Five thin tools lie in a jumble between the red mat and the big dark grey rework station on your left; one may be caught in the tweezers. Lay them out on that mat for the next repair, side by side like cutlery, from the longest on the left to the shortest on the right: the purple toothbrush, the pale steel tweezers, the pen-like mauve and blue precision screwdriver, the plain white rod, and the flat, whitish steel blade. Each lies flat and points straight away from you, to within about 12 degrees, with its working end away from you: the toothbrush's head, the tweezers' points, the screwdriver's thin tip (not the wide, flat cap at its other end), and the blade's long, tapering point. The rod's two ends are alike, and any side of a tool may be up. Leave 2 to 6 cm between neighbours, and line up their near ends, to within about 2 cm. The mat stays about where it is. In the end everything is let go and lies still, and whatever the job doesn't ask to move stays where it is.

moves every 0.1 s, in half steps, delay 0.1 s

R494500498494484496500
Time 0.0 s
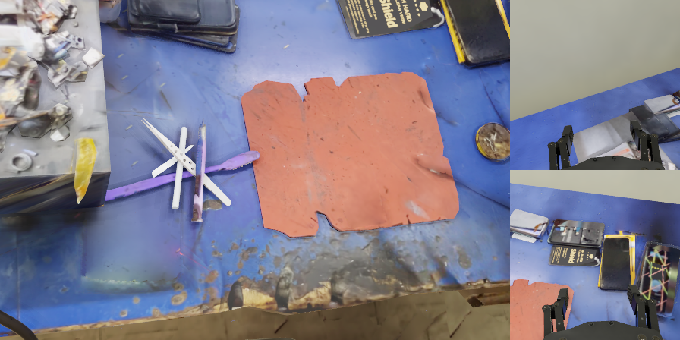C566 R622628342468558575592501539073e639619221 L464598326518527595598500482073e467618195

R488502495486466493500
R470500491481446485460
R451502486477434479460
R433502481477428475462
R421502478479426471482e574392616
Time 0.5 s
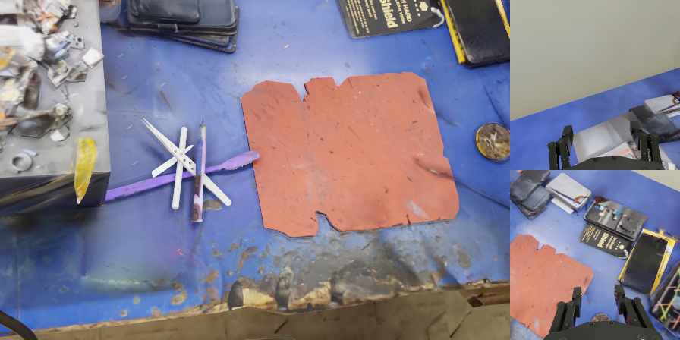C566 R610630337447574541562502578030e656605236 L464598326518527595598500482073e467618195

R409504477486424467493e540398622
R407506475490424465500
R397506475494426466500
R397506477500424464500
R393510475506422462500e434386627
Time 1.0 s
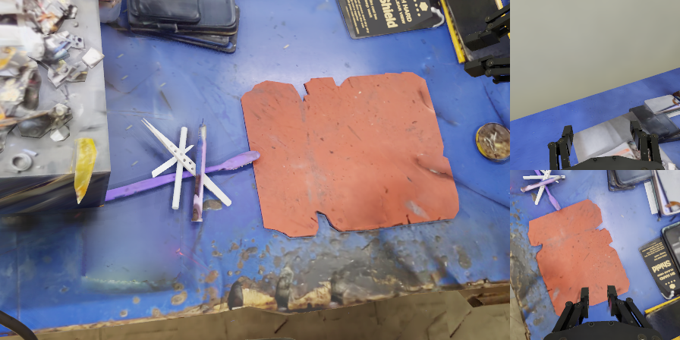C566 R584633328457590498500502600023e658580265 L464598326518527595598500482073e467618195

R391514475510420460500e404392619
R393518477514422465500
R393522477518424467500
R395528475521424471500
R397532475525424473500
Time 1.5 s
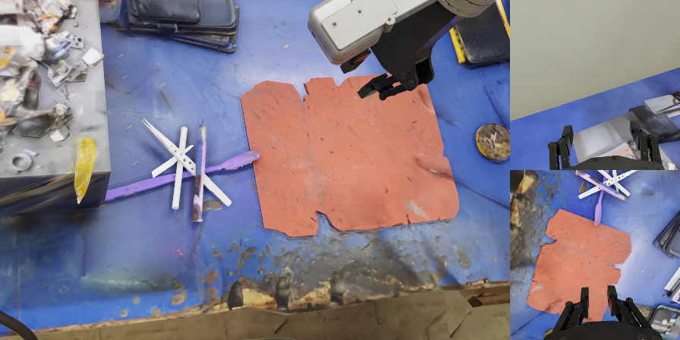C566 R556639321491599492434500575023e632562288 L464598326518527595598500482073e467618195

R403542473527426477500e379468526
R407548473527424481500e385468514
R427554482531424486500
R437560485533428490500
R463558484522446493500
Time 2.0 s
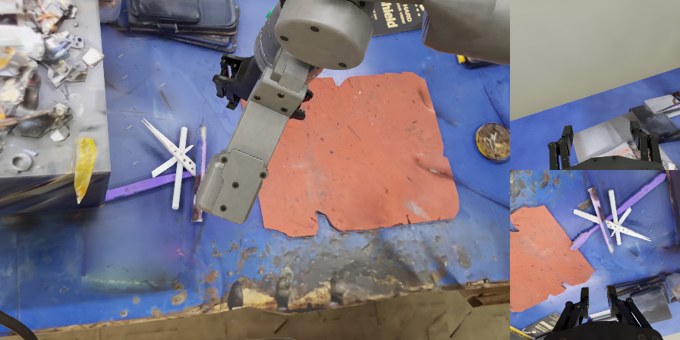C566 R533653316502598522401499513023e607558293 L464598326518527595598500482073e467618195

R479554485512464497500
R494532496506484498500e486500499
R500512494e492494500
hold
hold
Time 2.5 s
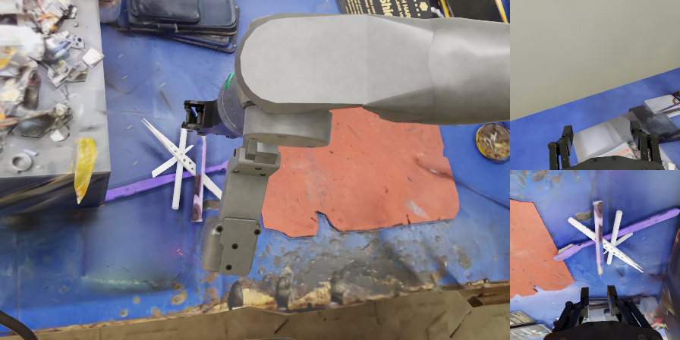C566 R531659314500597526400500501023e602559292 L464598326518527595598500482073e467618195

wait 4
R494516508494498500500
R489534513488498499500
R493548512490500500500
R498554504
R502544498
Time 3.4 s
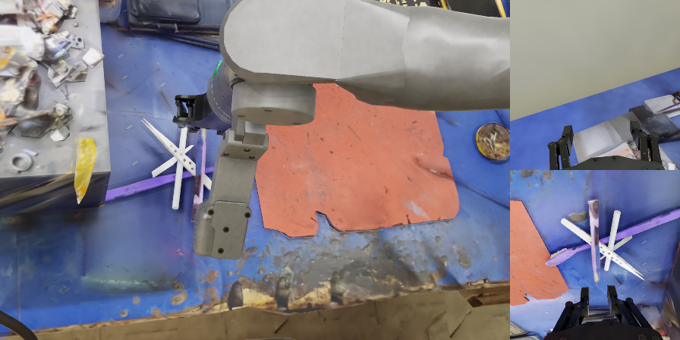C566 R530667317500598520400500500023e599563291 L464598326518527595598500482073e467618195

R502532496
R500522498e502528494
R500520498e504528494
R498514496498500502485
R500506498500500500485
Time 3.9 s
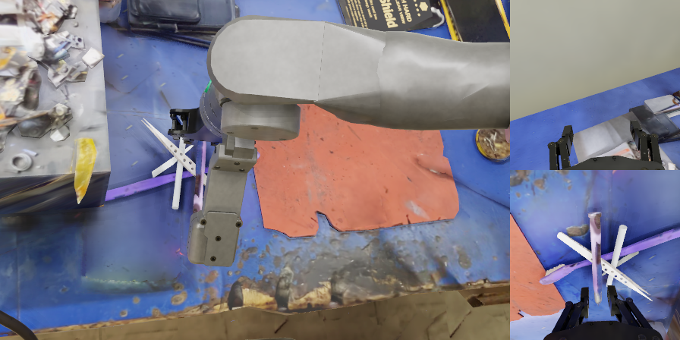C566 R530672316500598520400500500017e599568290 L464598326518527595598500482073e467618195

R500502500500500500492
hold
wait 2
R500486500
R500472500
R500450502e518484507
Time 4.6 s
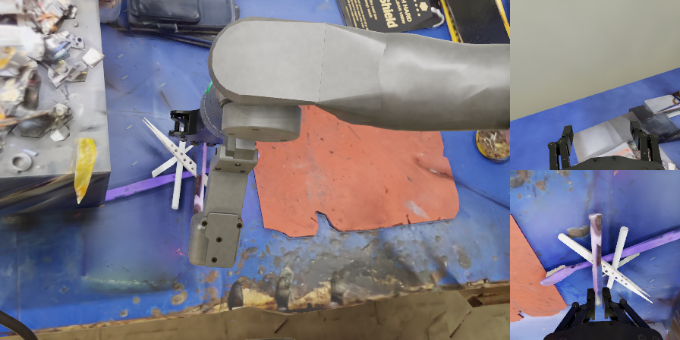C566 R530670316500598520400500499009e599568290 L464598326518527595598500482073e467618195

R500436502e520476507
R496458502
R498484502
hold
hold
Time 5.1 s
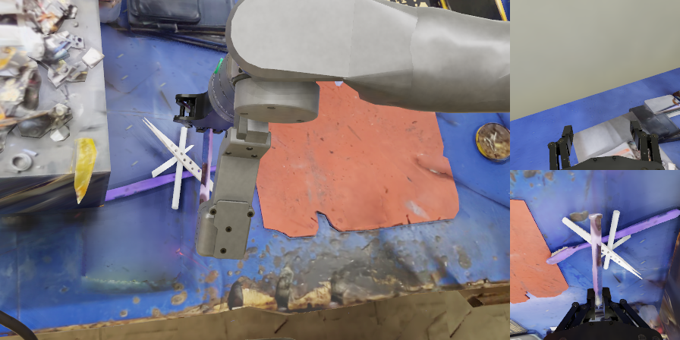C566 R530662316500598520400500499009e605564292 L464598326518527595598500482073e467618195

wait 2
R530496503494498500500
R558492505488496499500
R598492511486496499500
R622496508486494501500
R638508511484494499500
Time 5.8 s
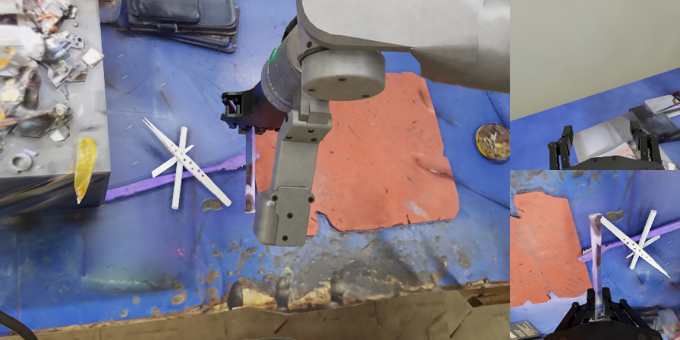C566 R548661317499599510400500495009e616562292 L464598326518527595598500482073e467618195

R638516511484494497500
R612536510488496497500
R586554506490496500500
R548558498494498500500
R526554499
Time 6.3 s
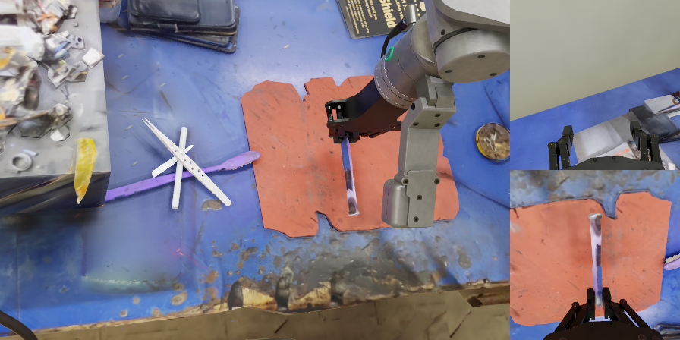C566 R573670319500600500400500491009e632562289 L464598326518527595598500482073e467618195

R506542496
R502534496
R500518498500500500511
R500506498500500500511
R500502500500500500508
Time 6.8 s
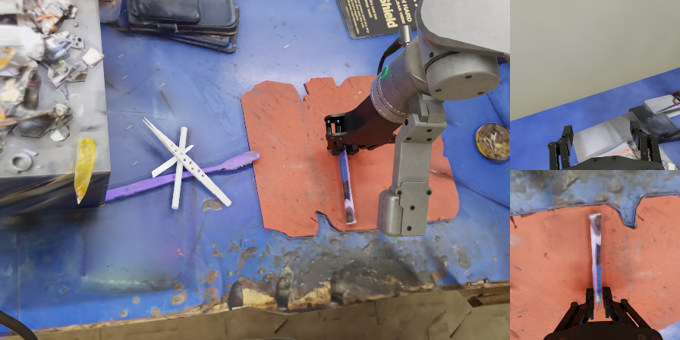C566 R573677319500600500400500491018e632566289 L464598326518527595598500482073e467618195

hold
hold
hold
R496474496
R492444496
R453428486504480502500
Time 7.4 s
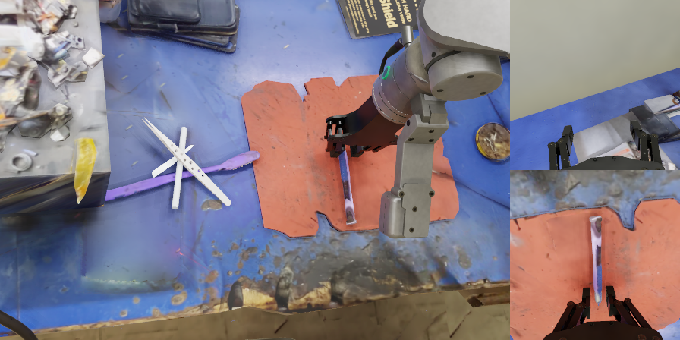C566 R572670317500600500401500489019e630563290 L464598326518527595598500482073e467618195

R417428474510460502500
R388452454510448504500
R378478450512442505500
R379504446512436507500e427526508
R381516446510432506500e430536503
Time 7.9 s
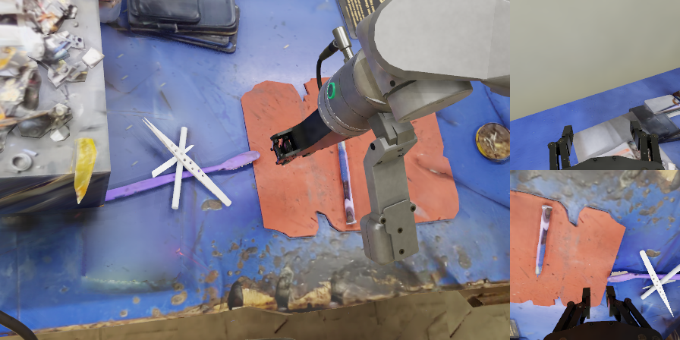C566 R547663309495599510415501447019e621560292 L464598326518527595598500482073e467618195

R418524456506444506500
R451524474504454508500
R486516491502476502500
R500508494
hold
